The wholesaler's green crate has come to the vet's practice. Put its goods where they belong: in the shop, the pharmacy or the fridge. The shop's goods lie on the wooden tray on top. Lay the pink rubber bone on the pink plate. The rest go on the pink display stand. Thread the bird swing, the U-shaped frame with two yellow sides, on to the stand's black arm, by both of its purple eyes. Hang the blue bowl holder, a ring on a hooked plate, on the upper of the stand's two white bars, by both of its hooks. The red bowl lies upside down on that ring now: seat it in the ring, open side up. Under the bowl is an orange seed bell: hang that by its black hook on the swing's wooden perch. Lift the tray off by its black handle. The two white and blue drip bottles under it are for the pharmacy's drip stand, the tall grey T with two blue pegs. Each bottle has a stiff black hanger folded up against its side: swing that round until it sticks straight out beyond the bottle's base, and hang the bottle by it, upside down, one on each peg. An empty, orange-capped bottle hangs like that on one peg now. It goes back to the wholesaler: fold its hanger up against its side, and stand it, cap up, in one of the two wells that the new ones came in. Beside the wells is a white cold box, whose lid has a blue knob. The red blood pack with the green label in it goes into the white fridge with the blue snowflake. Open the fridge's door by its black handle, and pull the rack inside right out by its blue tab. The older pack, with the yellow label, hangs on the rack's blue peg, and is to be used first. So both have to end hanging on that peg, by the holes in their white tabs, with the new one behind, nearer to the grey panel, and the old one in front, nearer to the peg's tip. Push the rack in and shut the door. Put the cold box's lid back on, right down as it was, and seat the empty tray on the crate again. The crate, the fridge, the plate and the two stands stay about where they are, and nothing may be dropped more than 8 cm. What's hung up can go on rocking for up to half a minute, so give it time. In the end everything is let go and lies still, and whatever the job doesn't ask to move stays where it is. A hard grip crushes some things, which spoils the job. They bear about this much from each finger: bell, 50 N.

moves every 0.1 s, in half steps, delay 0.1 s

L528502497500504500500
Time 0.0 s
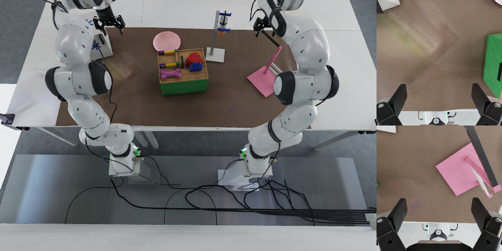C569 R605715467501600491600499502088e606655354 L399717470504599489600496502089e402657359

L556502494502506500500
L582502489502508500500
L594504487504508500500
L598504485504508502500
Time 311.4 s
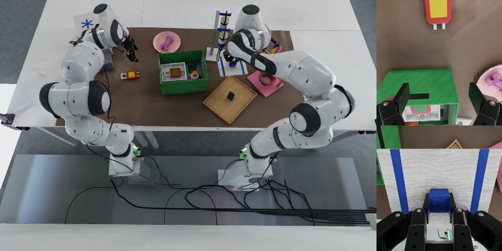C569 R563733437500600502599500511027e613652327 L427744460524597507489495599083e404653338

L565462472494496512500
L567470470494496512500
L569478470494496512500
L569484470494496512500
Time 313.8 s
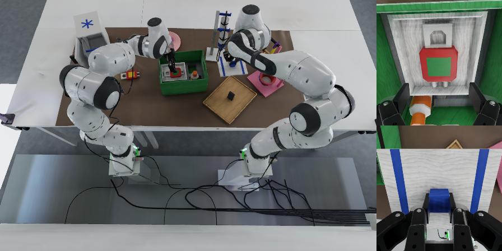C569 R563733437500600502599500511027e613652327 L481760451522597501491501600083e413655352

L490524500502494508500
L490524500502494508500
L490518500502496508500
L490512500502496508500
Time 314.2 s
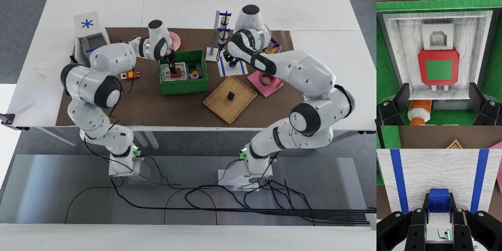C569 R563733437500600502599500511027e613652327 L482764452522597501491501600083e413656353

L488506500502496508500
L488504500504496508500
L488502500504496508500
L490502498502496508500
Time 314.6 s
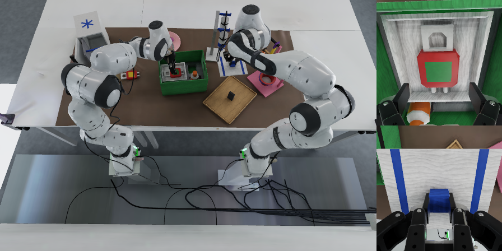C569 R563733437500600502599500511027e613652327 L482764452521598502491500600083e413656354

L492500498502496506500
L494498498
L496498498
L496498498
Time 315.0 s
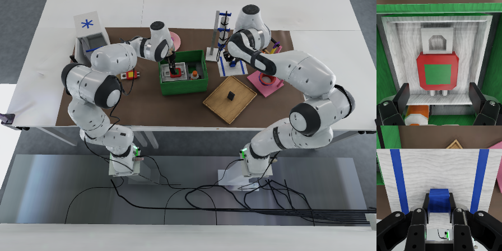C569 R563733437500600502599500511027e613652327 L481765452519598503489499599083e413656354

L496498498
L496496498
L496496498
L498496498
L498496498
L498496498
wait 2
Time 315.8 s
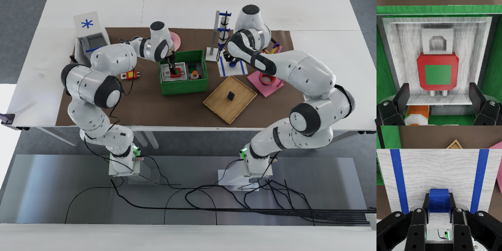C569 R563733437500600502599500511027e613652327 L481765452518598503489499599083e413656353

hold
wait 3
L502520500
L506536502
L510552502498502500500
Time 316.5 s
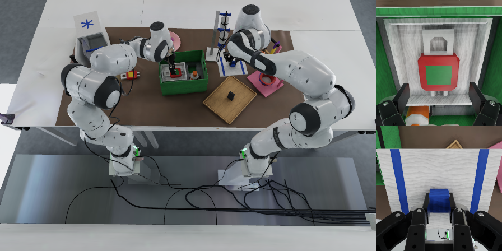C569 R563733437500600502599500511027e613652327 L480765451518598504489498599083e413656353

L514564504
L518560507
L520556511
L518540511
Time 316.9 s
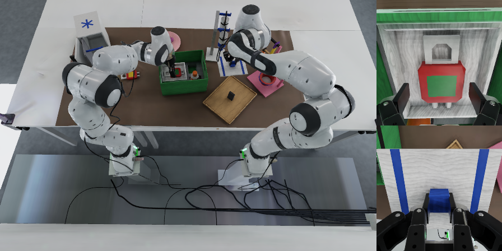C569 R563733437500600502599500511027e613652327 L480771450517598503489499599083e414656355

L518526511
L516516509
L514510509
L514508509
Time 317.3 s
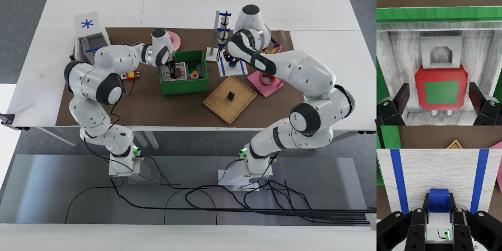C569 R563733437500600502599500511027e613652327 L481774451518598503489499599083e414657358

L514508509
L514508509498500498460
L512508510498500498460
L508506510498500498460
L504504508500500498460
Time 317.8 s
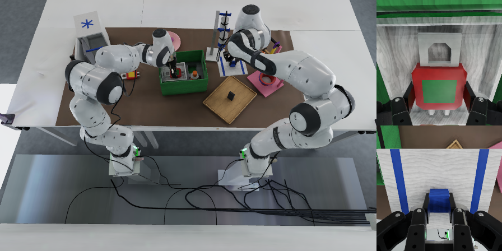C569 R563733437500600502599500511027e613652327 L482775451518598503490499599066e414657358

L502502504500500500460
L500502502500500500460
hold
hold
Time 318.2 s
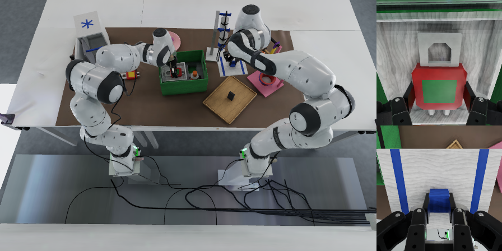C569 R563733437500600502599500511027e613652327 L483775452519598503489499599066e414658359

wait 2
L498472500
L498442500
L498414498
L496392492
L492376486
L491370480
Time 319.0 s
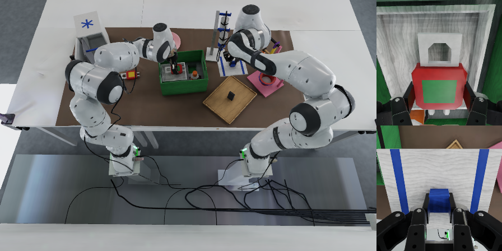C569 R563733437500600502599500511027e613652327 L484766455519598503490499599066e414657357

L485370479
L479374477498498502490
L477384479496498504490
L457400486494498510490
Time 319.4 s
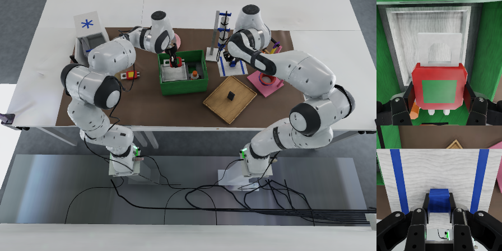C569 R563733437500600502599500511027e613652327 L482750455517598503490499599066e413655352

L438416494495498516490
L416438503495498524490
L404452509493498528490
L400462512493498530490
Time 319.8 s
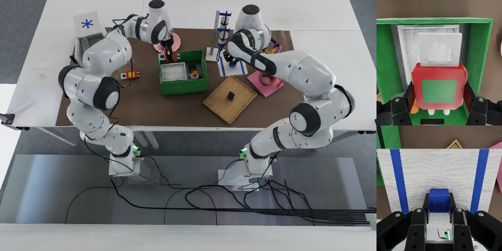C569 R563733437500600502599500511027e613652327 L475742457509600502489499599066e412655351

L402470513491498530490
R472504503500500502490 L407476517491498530490
R444506506 L409480519491498530490
R420510509 L409484519491498530490
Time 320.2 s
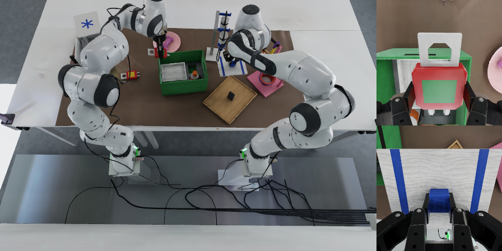C569 R562733437499600502599501512027e613652328 L459739461493600500488500599066e412656354

R406514513 L409486517491498530490
R399516520 L409488517489498530490
R397514526 L408490515489498532490
R395514530 L408492515491498532490
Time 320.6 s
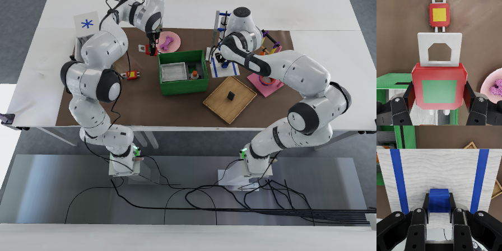C569 R549734436498600503599502513027e610652331 L443739466474596496487501599066e412658360

R395512532 L408494515491498532490
R395512532496504498490 L408496513491498532490
R395512530 L406498511491498532490
R393512530 L408500511491498532490
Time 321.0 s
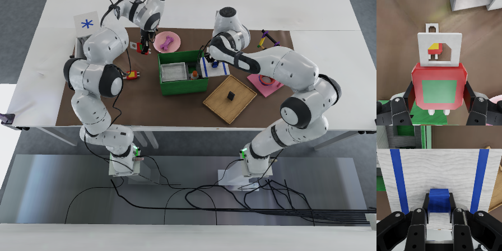C569 R535736438498600503599502513027e604653338 L429742470457590494486500599066e412660366

R393514528 L410502511491496532490
R391514528 L410504513491496532490
R391514528 L412506513489496534490
R391514530 L414510515489496534490
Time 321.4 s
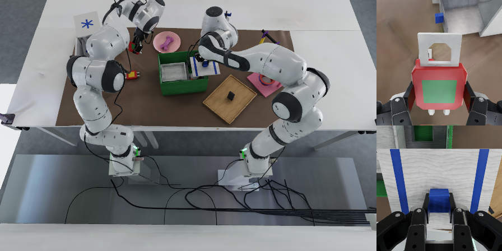C569 R521737440498600503599502513027e597654345 L414745474442581491485500599066e412663372

R393514530 L417512517489496536490
R393514530494502498490 L419514519491496536490
R395514530494502496490 L421516519491496538490
R395514532494504496490 L423518521491496538490
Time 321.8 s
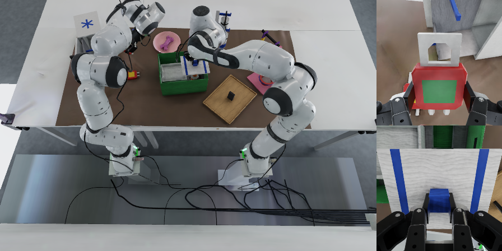C569 R509738442497600503599503514027e591656351 L403750479429570489484500599066e413667379

R395514532496504496490 L425520521491496540490
R395514534496504496490 L425520523489494540490
R397514534496504494490 L425522523489494540490
R427514529496504494490 L448508514493494528490
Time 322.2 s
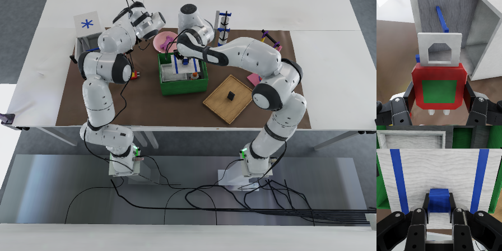C569 R495738445496600502599504514027e583661358 L391756484416553487484500599066e415674387

R433520530498504494490 L452506508493494526490
R441524528498504492490 L454498502493494524490
R445524526500504492490 L452494498493494524490
R457522522500504492490 L464490495495494518490
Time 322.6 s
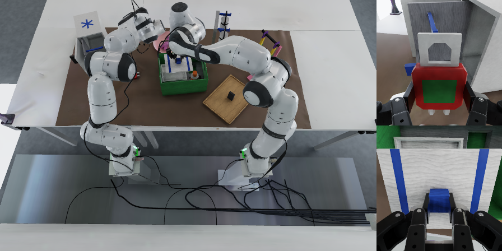C569 R485740447495600500599505514027e576666365 L382762487409539485484499599066e416682394

R469528521500504492490 L468492489495494514490
R479532519502504492490 L471490483494496512490
R485534517502504492490 L473488481494496512490
R487534514502504492490 L473486479494496512490
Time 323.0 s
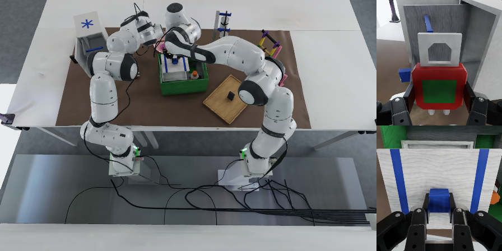C569 R482742449495600500599505513027e573669367 L379764488407534485484499599066e417685396

R485532515502504492490 L475486477494496510490
R485530517504504494490 L475488475494494510490
R483530519504504494490 L475488473494494510490
R483530519504504494490 L475488473494496510490
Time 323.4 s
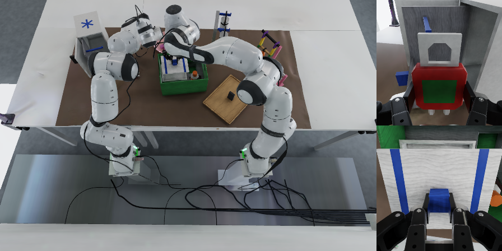C569 R481745449496600499599504513027e572670368 L376765488406529485483499599066e417686398

R485526517504502494490 L481486475494496508490
R487522516504502494490 L485482475494496506490
R489518514504502494490 L489480474494496504490
R491514514504502494490 L491478476496496502490
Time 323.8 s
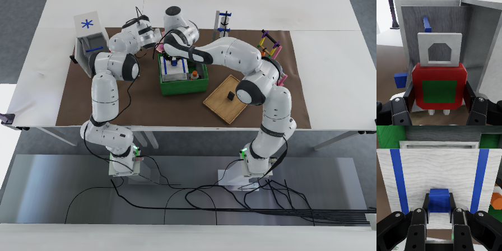C569 R480747449496600499599504513027e571671369 L374767487405527484483499599066e417687398

R491514514504502494490 L491476476496496502490
R490514512504502494490 L491476476496496502490
R494512508 L491478478
R498506504 L493482482
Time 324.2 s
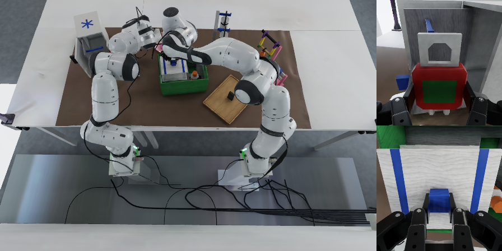C569 R479749451498600501599502513027e570672370 L374765486405525482482499598066e417687398

L496486486
R506494498 L498492490
R506494496 L500498494
R506496496
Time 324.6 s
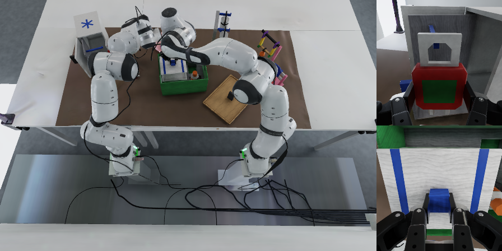C569 R478749451499600501599501512027e569674371 L373763484405524482481499598066e417685397

R504498496 L500506500
R504498496 L502508504
R504498496 L502508504
R504498496 L502506504
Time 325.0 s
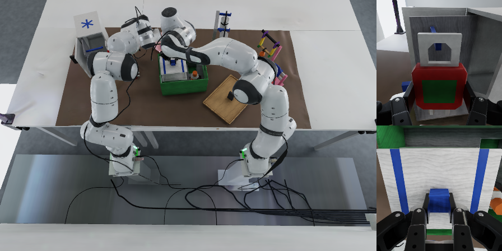C569 R478749451499600501599501512027e569674371 L373763484405524482482500598066e417685397

R504498496 L502506504
R504498496 L502506504
R504500496 L502506504
R504500496 L500506504
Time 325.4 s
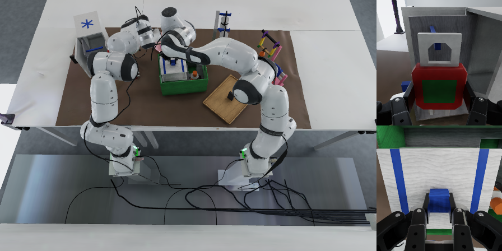C569 R478749451499600501599501512027e569674371 L373763484405525482482500598066e417685397

R504502498 L500504502
R504502498 L500504502
hold
hold
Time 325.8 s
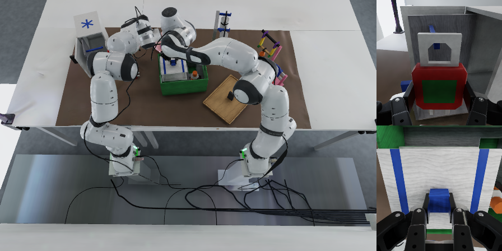C569 R479749451499600501599501512027e569673370 L373763484405525483482500598066e417685397

hold
hold
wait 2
R498520504 L484504495498500506490
R496540504 L466508487496500514490
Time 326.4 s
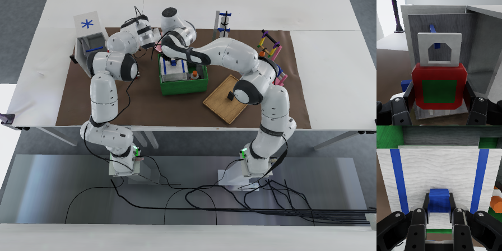C569 R479749450499600501599501512027e569673370 L373763484405525482482500598066e417685397

R496538504 L466508487496500514490
R496544504 L472504489498500512490
R494542506 L482496493500502512490
R492542508 L490490496502504510490
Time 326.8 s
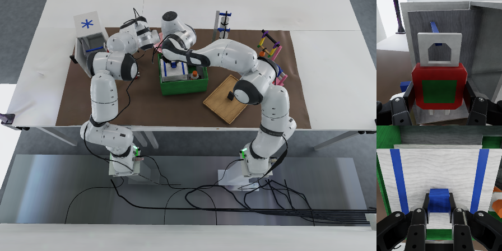C569 R479754450499600501599501513027e569673370 L370766483405524480480502598066e416686398

R492534508 L494486498502504510490
R492530510 L494486498502504510490
R492528510 L494488496502504510490
R490528512 L496490494502502508490
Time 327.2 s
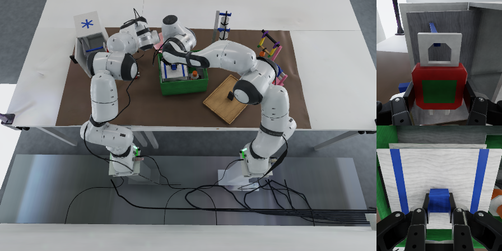C569 R479758449499600501599501513027e569673370 L369766483404522481481502598066e416686398

R490530512 L498492494502502506490
R490530512 L502492494
R490530512 L502492496
R492524512 L502492496
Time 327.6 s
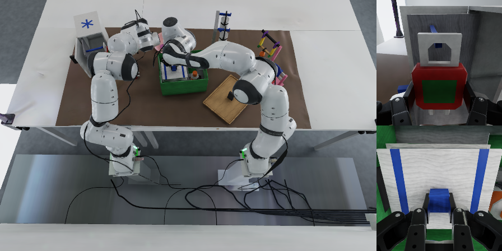C569 R479761450499600501599501513027e568674371 L369765483404519482482500598066e416686398

R492518512 L500494498
R492512512 L498496498
R492510512
R492510512
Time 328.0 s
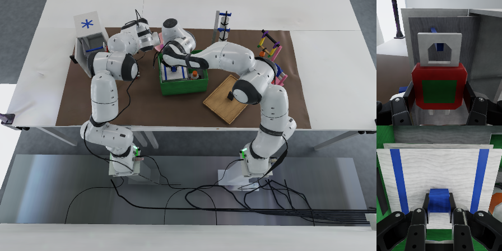C569 R479762450499600501599501513027e568674371 L369764482403519482482500598066e417686397

R492508510
R494506510 L500504502
R494502508 L500504502
R494498506 L500504502
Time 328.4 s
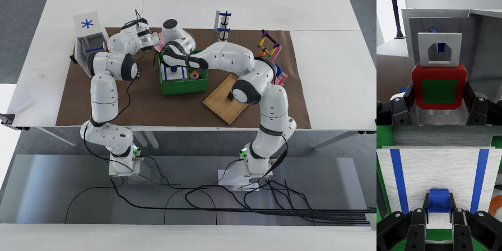C569 R479764450499600501599501512027e568675372 L369764482403519482482500598066e417685397

R494496504 L500504502
R498496502 L500504502
L500504502
L500504502
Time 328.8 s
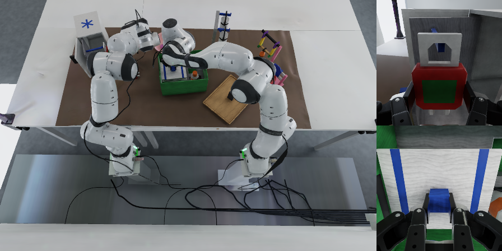C569 R478763451498600501599502512027e567675372 L369764482403519482482500598066e417685397

R502500496 L500504502
R502500496 L500504502
R502500496
hold
hold
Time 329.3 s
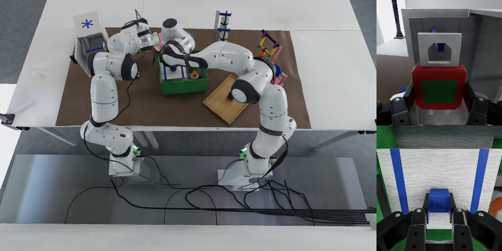C569 R478763451499600501599501512027e567675372 L369764482403519482482500598066e417685397

hold
R500510498500502500490 L492502498
R500518498 L484502497
R500528498 L478502493
R500532498 L474500491
R498526498 L480498493
